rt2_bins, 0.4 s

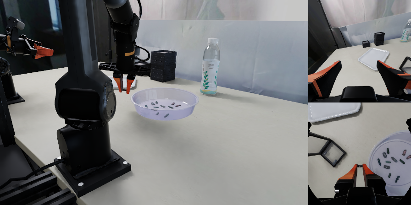R 258 -94 72, 14 26 -96, 63 -77 -12, 18. L 170 294 177, 98 3 -21, -1 -98 -17, 100. Camera -194 -637 289, 69 63 -36, 67 -74 0

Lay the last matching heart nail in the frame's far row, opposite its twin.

0 112 172 126 130 107 218 221 128 128 128 128 128 128 0
